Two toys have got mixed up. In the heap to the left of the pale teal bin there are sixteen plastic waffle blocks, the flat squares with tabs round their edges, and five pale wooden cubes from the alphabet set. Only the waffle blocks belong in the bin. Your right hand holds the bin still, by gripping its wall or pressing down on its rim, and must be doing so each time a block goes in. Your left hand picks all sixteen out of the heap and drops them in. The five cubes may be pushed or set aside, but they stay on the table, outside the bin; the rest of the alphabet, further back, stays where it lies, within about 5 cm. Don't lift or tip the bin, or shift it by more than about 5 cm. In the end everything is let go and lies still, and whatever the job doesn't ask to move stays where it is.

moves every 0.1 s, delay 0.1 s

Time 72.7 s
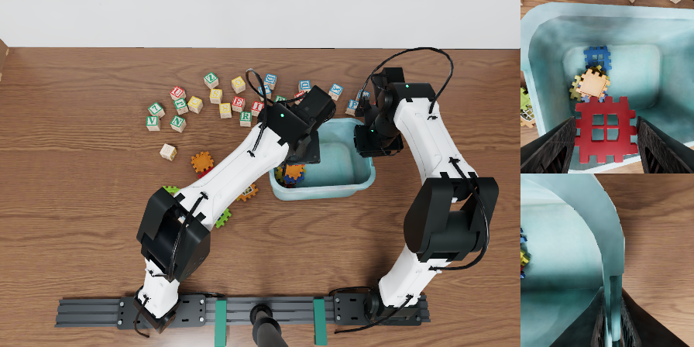C570 R571701338499600498600501507013 L527688332522595522598478500062

L444481494495493503500
L429479493494488503500
L424483493493486503500
L423501496491484503500
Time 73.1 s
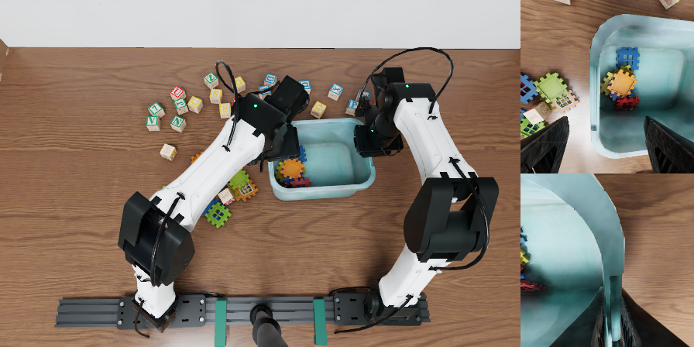C570 R571701338499600498600501507013 L510685332514597518598483512069

L426515501490484504500
L432531508488485504500
L438538512488485504500
L445545513487486505500
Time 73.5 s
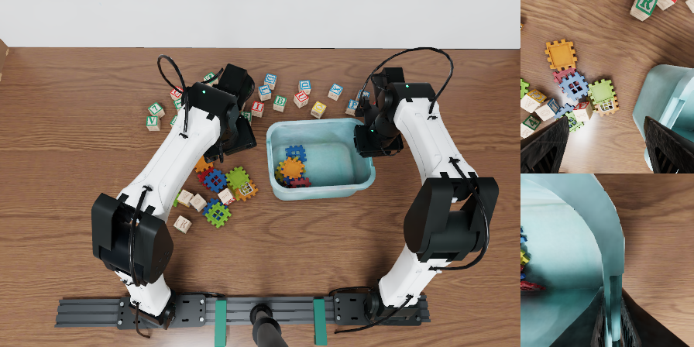C570 R571701338499600498600501507013 L485688335506599512594490534069

L449549512486487505500
L460541509490492503500
L467530509494495502500
L481515505
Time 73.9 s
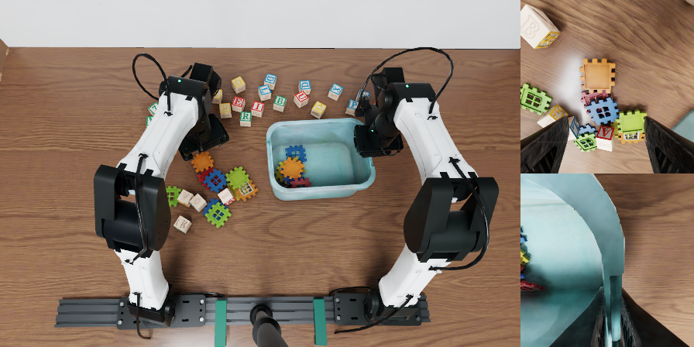C570 R571701338499600498600501507013 L469702340501600499587500549069

L490508500
L496504499
L497502499
L497502499
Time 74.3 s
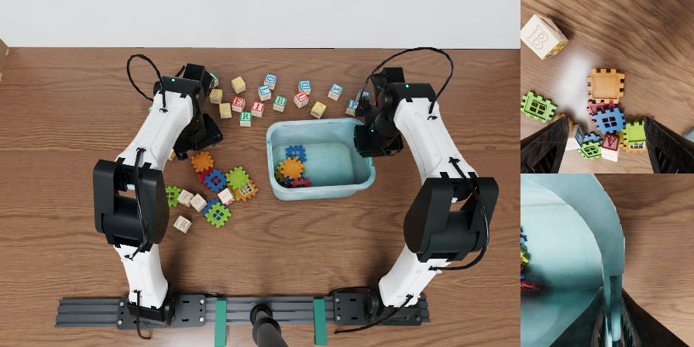C570 R571701338499600498600501507013 L467705341500600497587501550069

L497502499
L497502499
L498502498
L499502497
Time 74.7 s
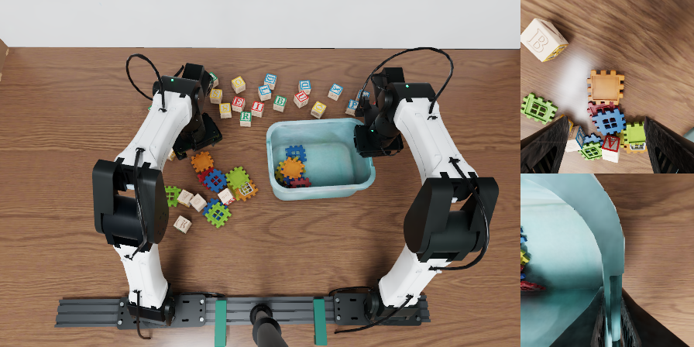C570 R571701338499600498600501507013 L466705342500600498587501549069

L499502497
L500501498
L500500499
hold
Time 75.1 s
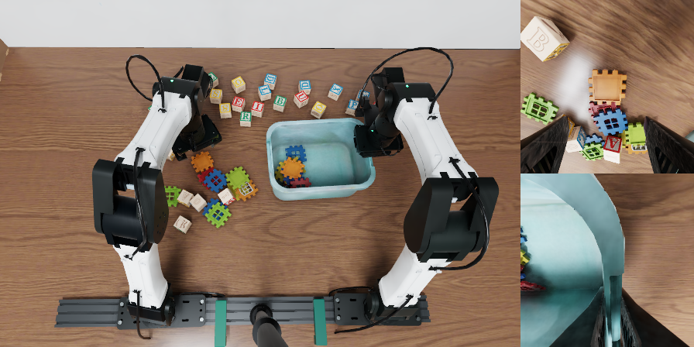C570 R571701338499600498600501507013 L466705341500600497587501549069

hold
hold
hold
L500513502
L501528503
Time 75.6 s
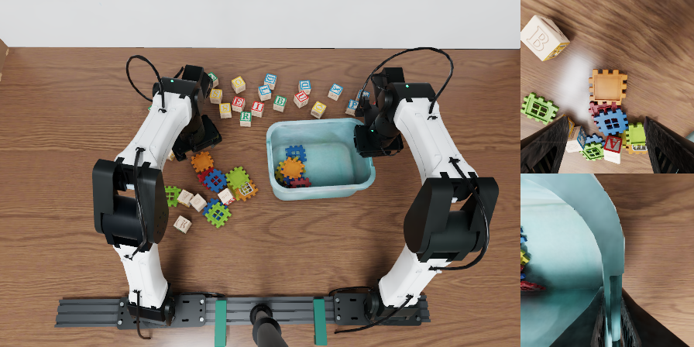C570 R571701338499600498600501507013 L466706341500600498587501549069

L500536500
L500539497497500500500
L499534495496500501500
L499528496497500500500
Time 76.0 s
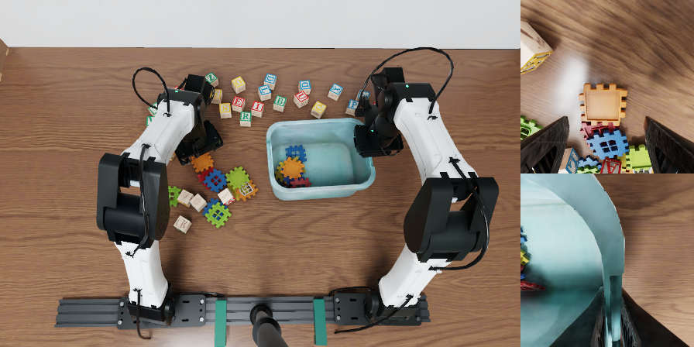C570 R571701338499600498600501507013 L466716342500600500587500549069

L500520497
L500516497
L500512497
L500510498
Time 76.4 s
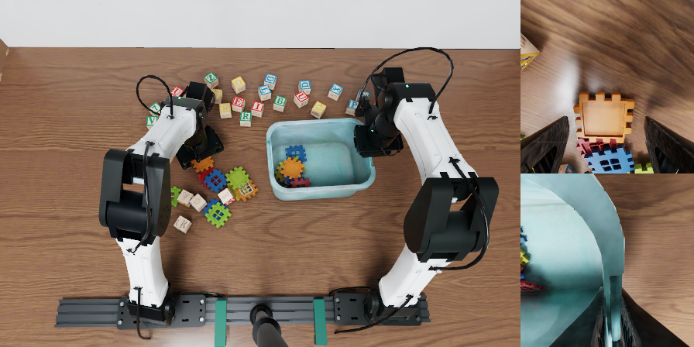C570 R571701338499600498600501507013 L466721342500600499587500549069

L500508498
L500507498
L500507498
L501507498
L501507498
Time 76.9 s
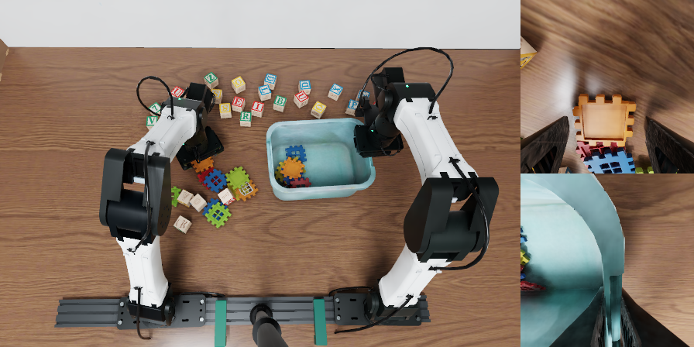C570 R571701338499600498600501507013 L466722342500600499587500549069

L501505498
L501503499
hold
hold
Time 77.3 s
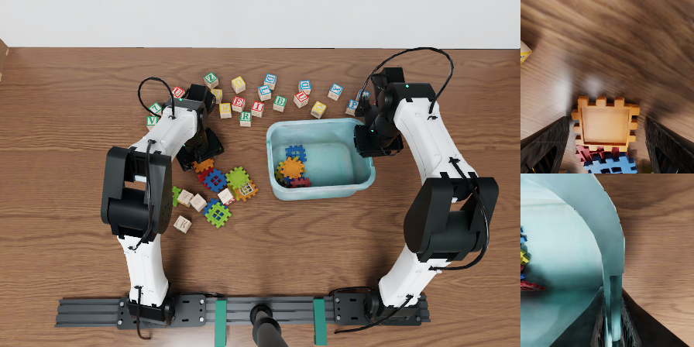C570 R571701338499600498600501507013 L466723341500600498587501549069

hold
L500499500500500500468
L500499500500500500468
L499498500500500500484
L499498500500500500489
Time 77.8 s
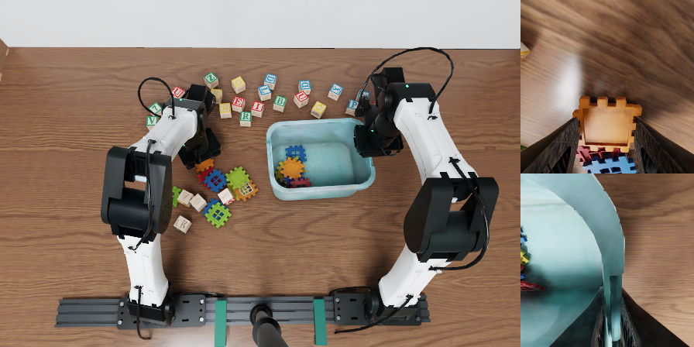C570 R571701338499600498600501507013 L466723341501600498587501549049

L500483500500500500489
L500469500500500500489
L508446503506504497490
L516426511515508494490
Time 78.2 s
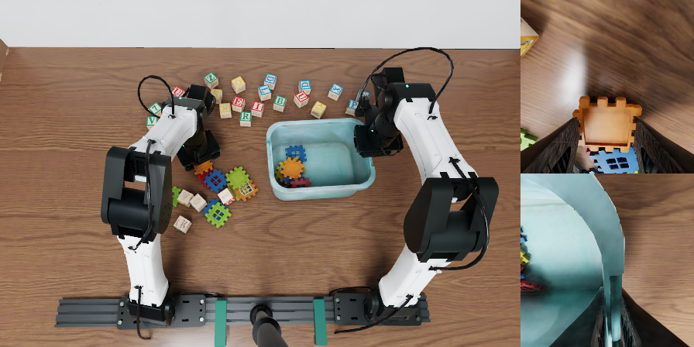C570 R571701338499600498600501507013 L465721339500600493587504548049

L533415511519511491490
L548413510521513490490
L561422504520514489490
L565430498517514489490
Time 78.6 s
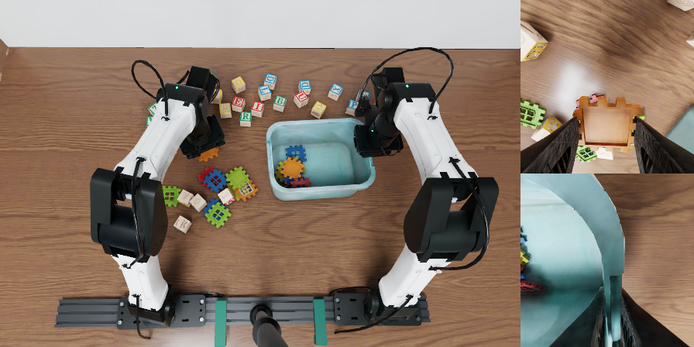C570 R571701338499600498600501507013 L474701342506600508592492539049

L568440496516513489490
L571446496517512489490
L576460493515509490490
L579470494514506490490
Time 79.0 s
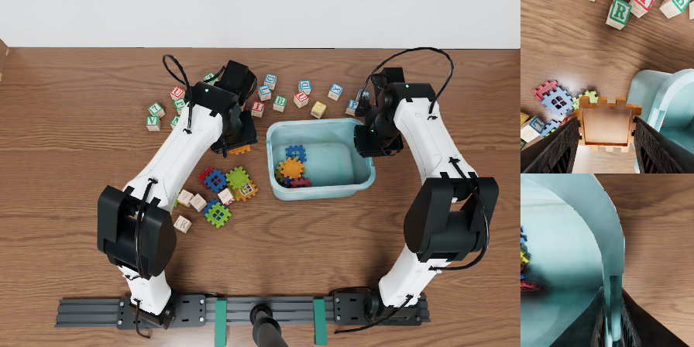C570 R571701338499600498600501507013 L496689340516597519596480521049

L573483494509502493490
L565496495505499495490
L550506500503496498490
L538509501502495499490
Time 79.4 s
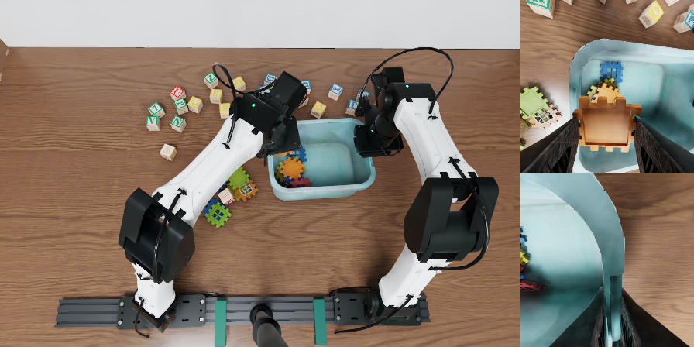C570 R571701338499600498600501507013 L520687337525594524595472512049

L523498503503495499490
L513489505504496498490
L507485506505497498490
L506485505505498498490
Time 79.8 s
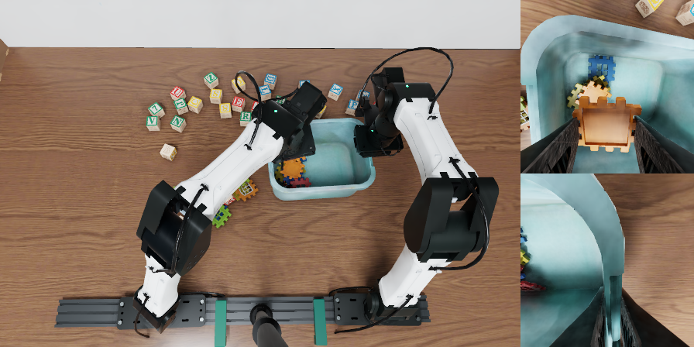C570 R571701338499600498600501507013 L526692337523594523595473514049

L506486504504498498490
L506486503504498498490
L505488502503499498490
L503492501
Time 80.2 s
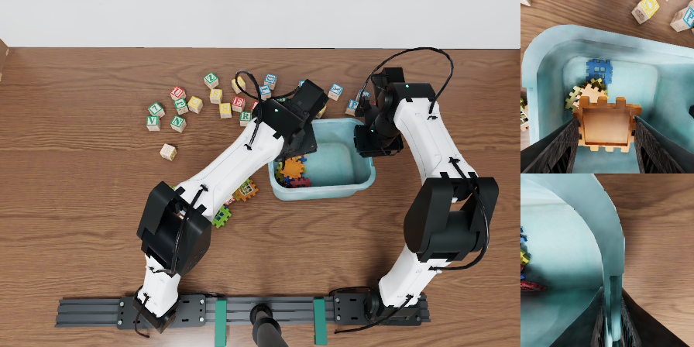C570 R571701338499600498600501507013 L527690338524594526595472515050

L502494501
L501495500
L500497500
L500497500
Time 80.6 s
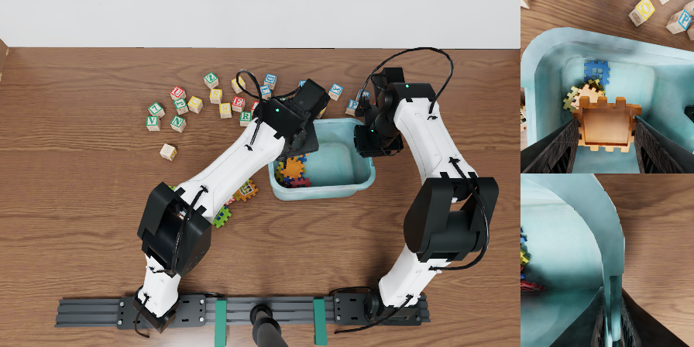C570 R571701338499600498600501507013 L527689338524593527594471515050

L500497500
L500497500
L500497500
L500497500
L500497500
L500497500
L500497500
L500498499
L500498499
L500498499
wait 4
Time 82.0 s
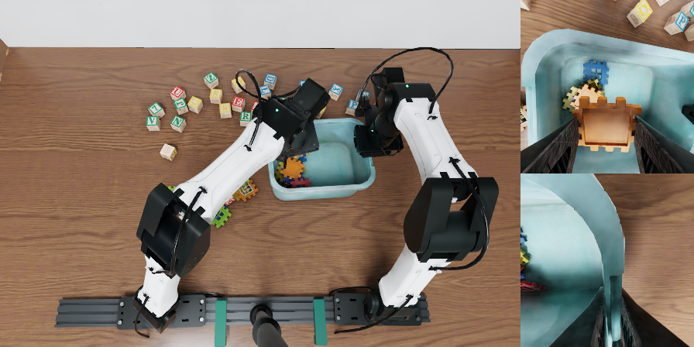C570 R571701338499600498600501507013 L527688338525593527594471515050

hold
L490497500500500501521
L480492501500500501521
L460488503500509503513
L442489503499518506500
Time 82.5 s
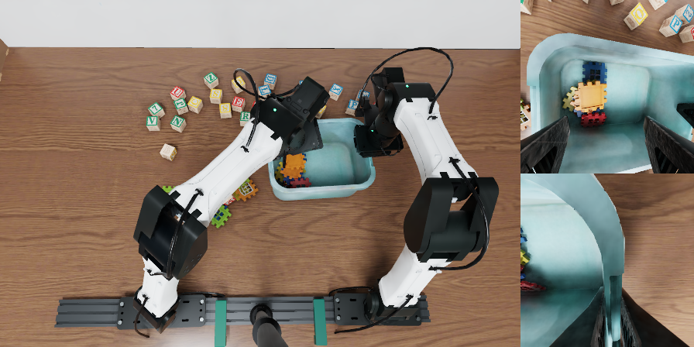C570 R571701338499600498600501507013 L526685338526592529594469514069

L430499504498532511500
L429506502498544513500
L433517495498552514500
L436521490499557513500
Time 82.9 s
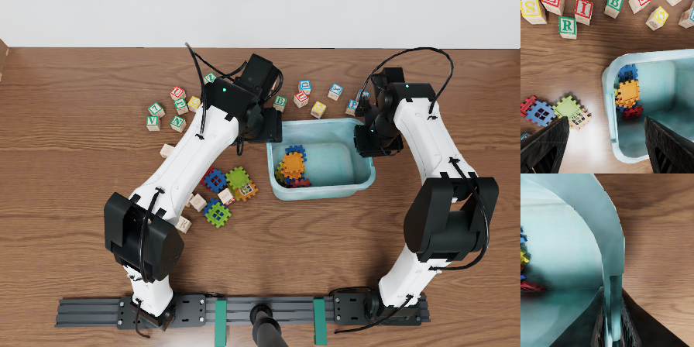C570 R571701338499600498600501507013 L503681341523595522597479491069

L439526480499559513500
L440529474499560512500
L441533469499559512500
L441534467499559512500
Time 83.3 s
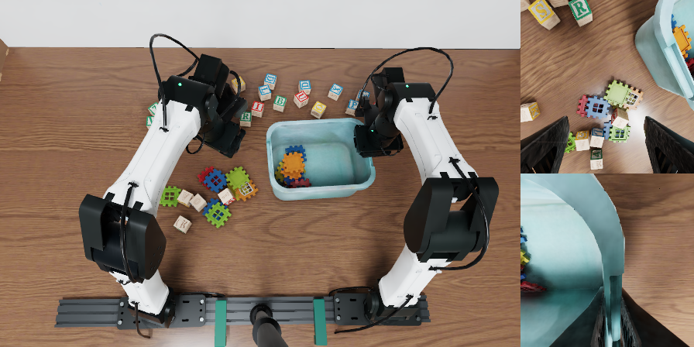C570 R571701338499600498600501507013 L482687337518598511582491443069

L441535466498559513500
L440534467499558513500
L439534470499557513500
L439534469498556514500
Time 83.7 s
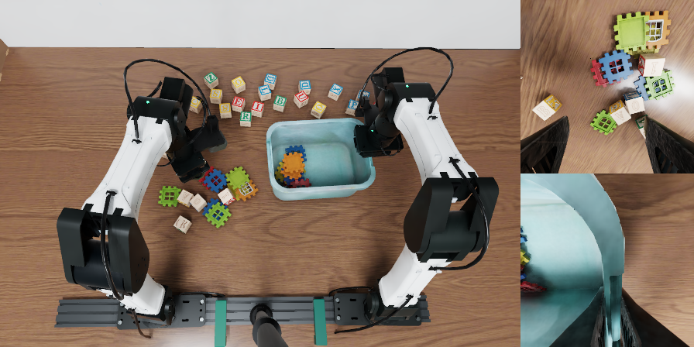C570 R571701338499600498600501507013 L464695326510600502543498410069

L448530472497544511500
L457526475496531507500
L473518483496519504500
L486513487496512502500
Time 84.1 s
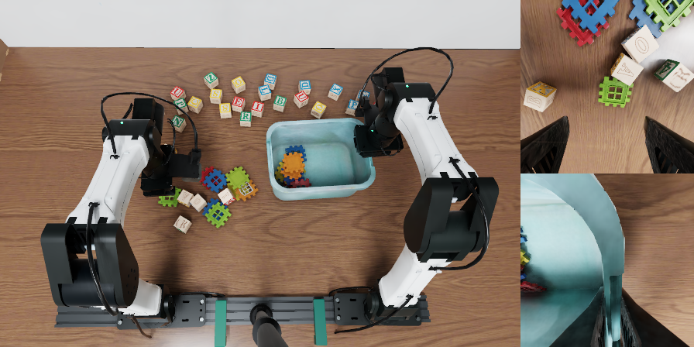C570 R571701338499600498600501507013 L448702320500600501506501400069

L495510491496507501500
L496509491496504500500
L497510492496502500500
L497510492496501500500
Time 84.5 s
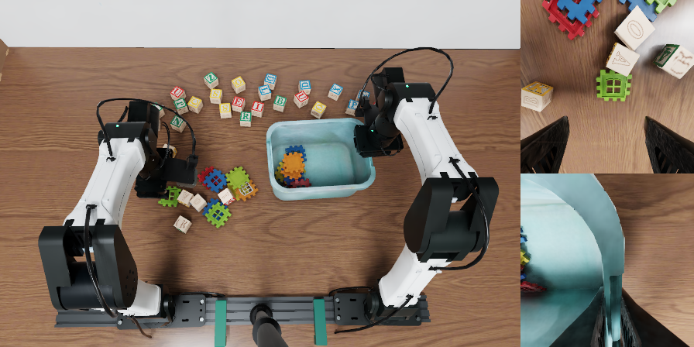C570 R571701338499600498600501507013 L446703319499600501498501400069

L497508493497500499500
L498506496
L500504498
L501502499
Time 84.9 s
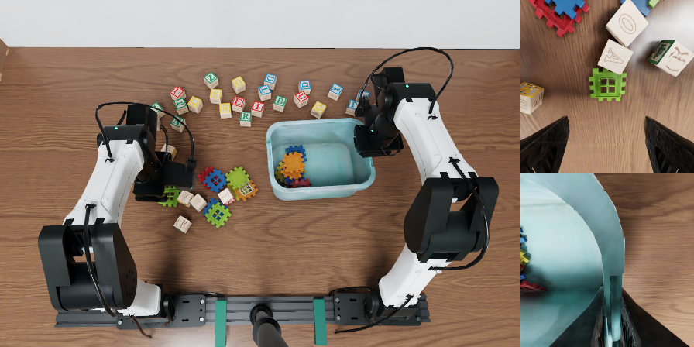C570 R571701338499600498600501507013 L445704317499600499497499400069

L501502499
L501502499
L501502500
L501502500
L501502500
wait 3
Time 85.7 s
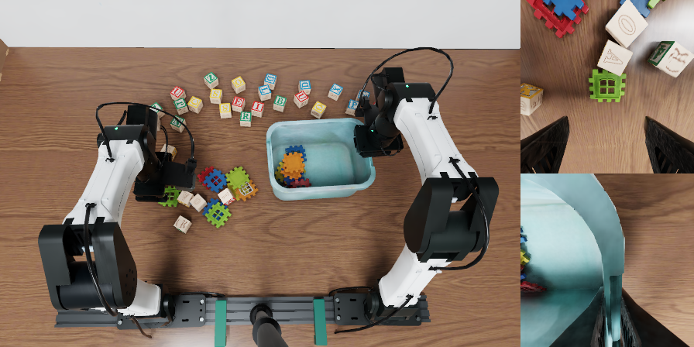C570 R571701338499600498600501507013 L446705317500600499497499400069

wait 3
L501514499
L503529499
L503536496
L503535495
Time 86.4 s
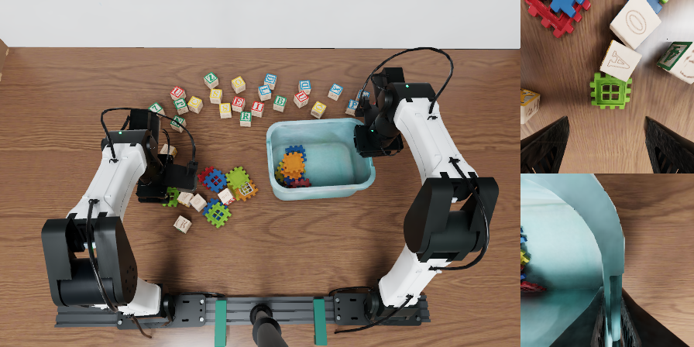C570 R571701338499600498600501507013 L446711318500600500497500400069

L502527497
L502520498
L502514498
L502510499
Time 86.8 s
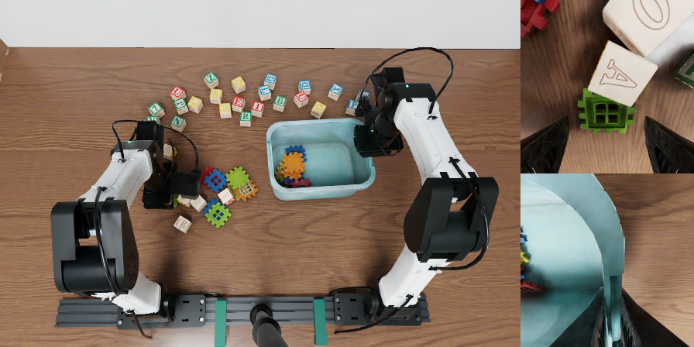C570 R571701338499600498600501507013 L446721317500600499497499400069

L502506499
L502504500
L502502500
L502501500
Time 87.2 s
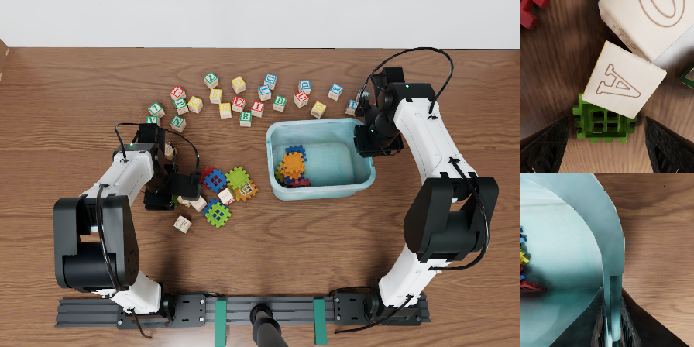C570 R571701338499600498600501507013 L446723316500600498497498400069

L502500499
L502500500
L502500500
hold
L501501501500500501468
L501502501500500501468
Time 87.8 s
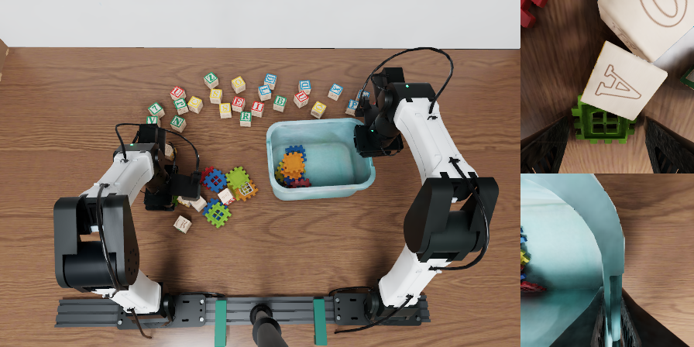C570 R571701338499600498600501507013 L446723316500600498498498400061

L501501501500500501485
L501500501500501501489
L501483500500501500489
L501466500500501501489
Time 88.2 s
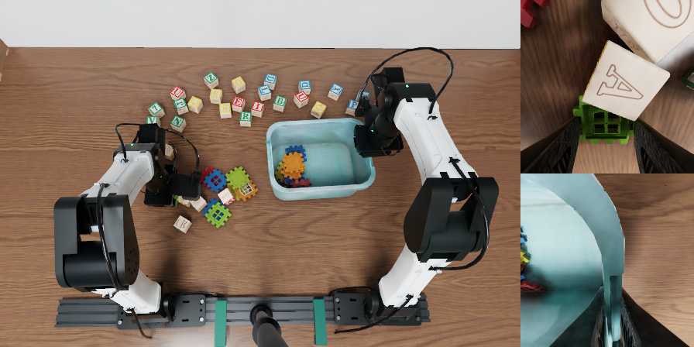C570 R571701338499600498600501507013 L446723316500600498498498400049

L509442506
L518424518507500501490
L538427524510486497490
L554439522511470492490
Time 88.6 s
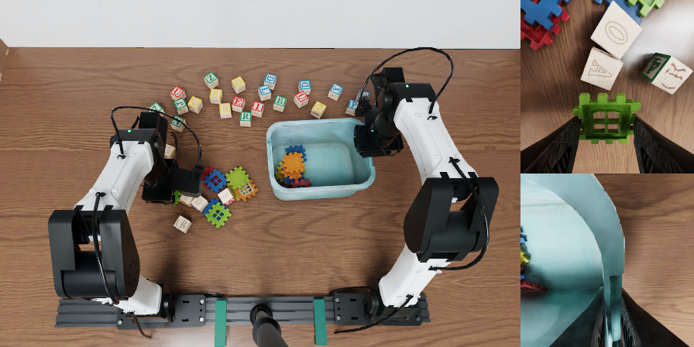C570 R571701338499600498600501507013 L450708315500600493498493400049

L567450518509458488490
L572453514507451486490
L574452514507447484490
L574452513506445483490
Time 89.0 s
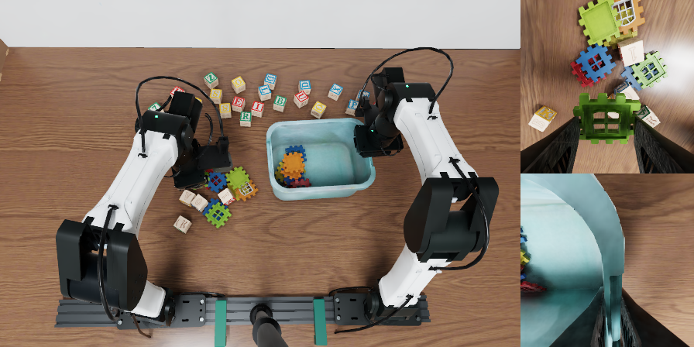C570 R571701338499600498600501507013 L471695321509600503530500405049

L575456513505444483490
L576460514504444483490
L578474516503454486490
L576488516501463490490
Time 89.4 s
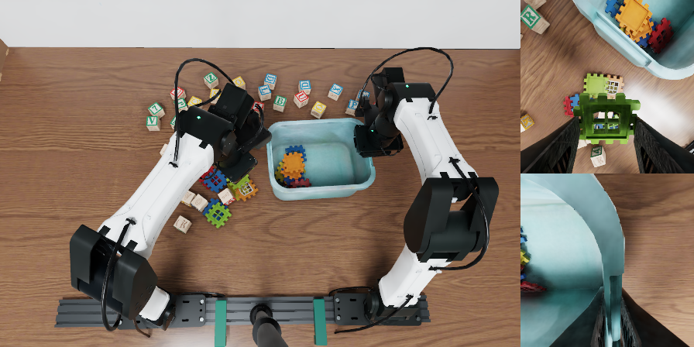C570 R571701338499600498600501507013 L497684324520597515571496429049

L569503516500475495490
L562508517501483498490
L548508516503488499490
L538506515504492499490
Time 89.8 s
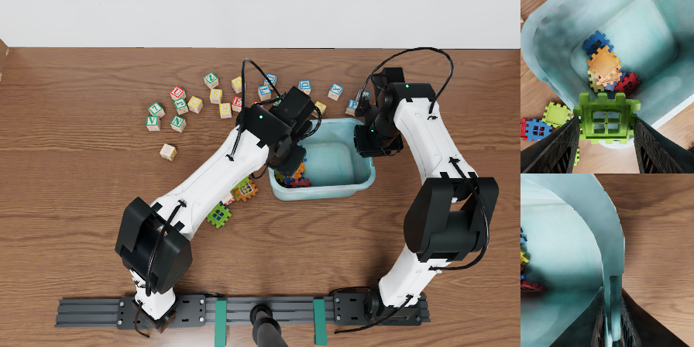C570 R571701338499600498600501507013 L521687327522596516583490446049

L521499512505494499490
L510493511505496499490
L503489509505497500490
L503489508505498500490
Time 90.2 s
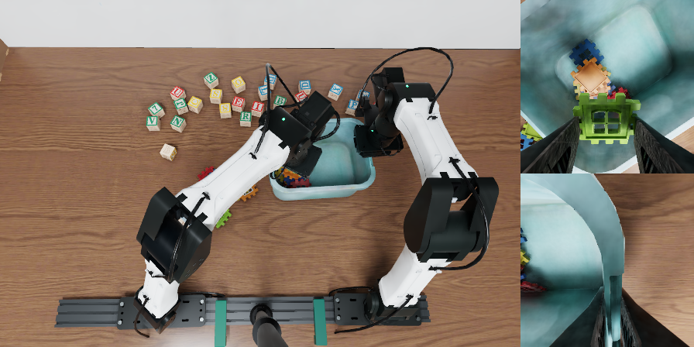C570 R571701338499600498600501507013 L528691328521596517586490450049

L502490508505499500490
L502491507505500500490
L502492505504500500490
L502494503
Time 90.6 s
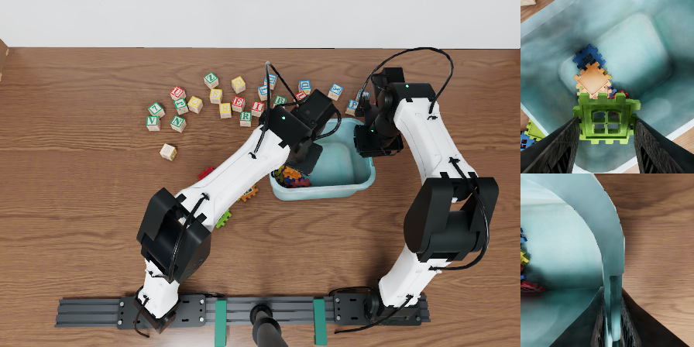C570 R571701338499600498600501507013 L528689330521596520587491451049

L501496502
hold
hold
hold
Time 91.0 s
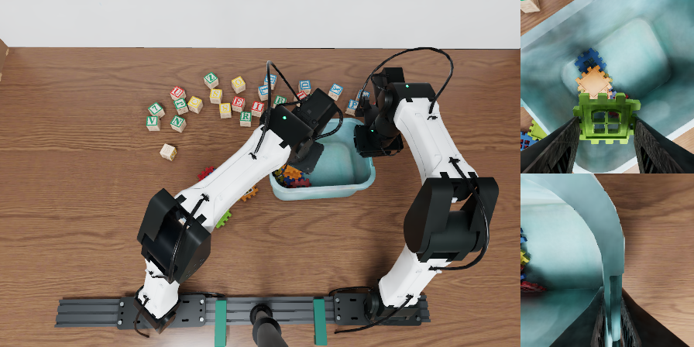C570 R571701338499600498600501507013 L528688330521595522587492451049

L490495499500500500517
L481491497500500500517
L459485494496488498512
L440479490492476495500
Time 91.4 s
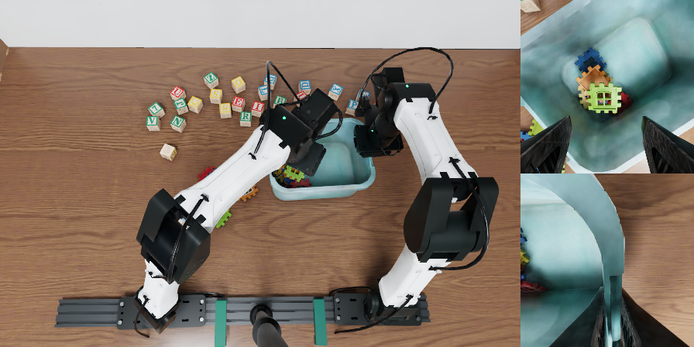C570 R571701338499600498600501507013 L527688330520596521587492451065

L425482487488463492500
L422490484486456490500
L428511475483453489500
L434528470482451488500
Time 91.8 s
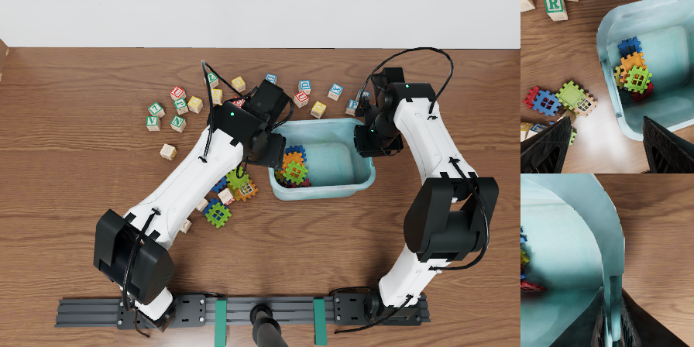C570 R571701338499600498600501507013 L503683328518596521598485486065

L448541466482452488500
L457547464483453488500
L469542467486463490500
L475535470489473492500
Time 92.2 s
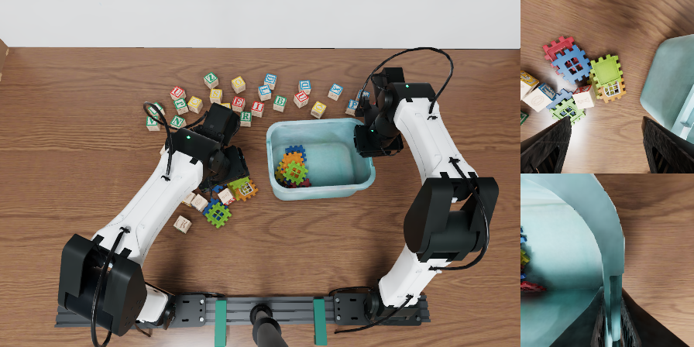C570 R571701338499600498600501507013 L485696320518597516591477535065

L485519480493484494500
L492509486496491496500
L497502492498495497500
L497502492498497497500
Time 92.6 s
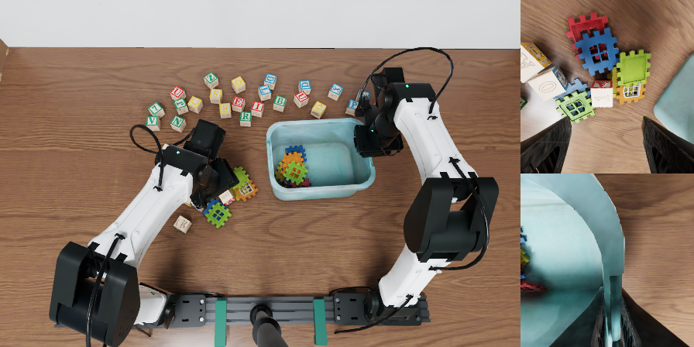C570 R571701338499600498600501507013 L481702315519597514583476551065

L497502491498498498500
L497502492498498498500
L498502494
L499502496
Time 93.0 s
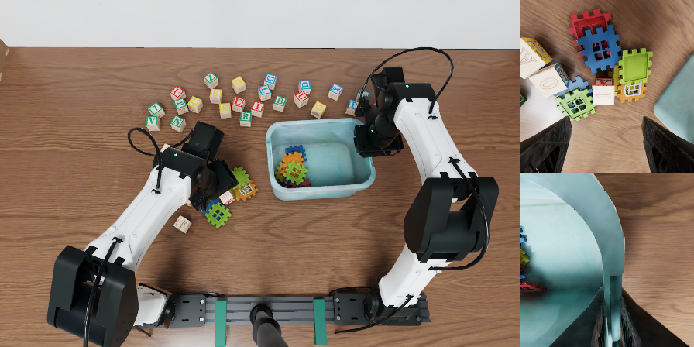C570 R571701338499600498600501507013 L481702314520597513582476552065

L499501497
hold
hold
hold
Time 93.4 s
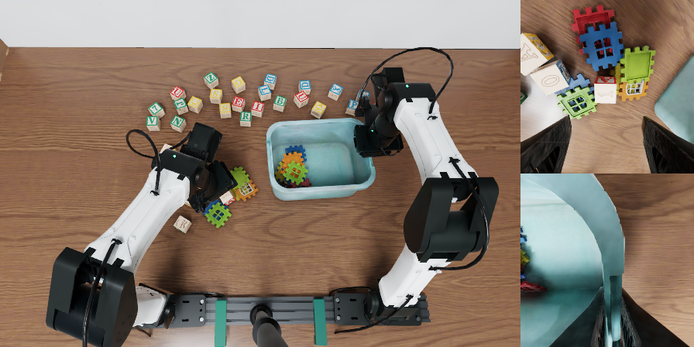C570 R571701338499600498600501507013 L481703313521597513581475553065

hold
hold
L502514502500501500487
L505526504500502499487
L507534504499502499493
